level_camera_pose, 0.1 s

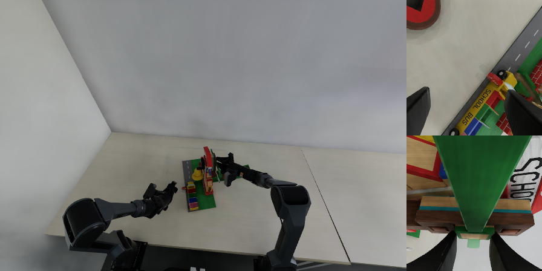R 105 726 504, -80 19 56, -5 -97 26, 30. L -137 827 358, 21 83 52, 47 -55 69, 70. Camera 906, 2 72 69, 100 -3 0
R526682376420519556495403526030 L466707340521583552547445569070

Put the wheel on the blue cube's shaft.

R527682376420519557495404526019 L460710340505583556562454564071
